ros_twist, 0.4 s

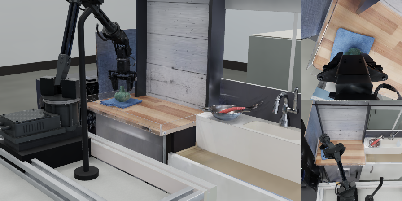R 328 163 58, 0 0 -100, 48 -87 0, 39. Camera -541 -949 387, 65 72 -26, 74 -67 0

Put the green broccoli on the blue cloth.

twist: {linear: {x: -0.039, y: -0.042, z: 0.145}, angular: {x: -0.03, y: 0.03, z: -0.02}}
gripper: {position: 0.050}
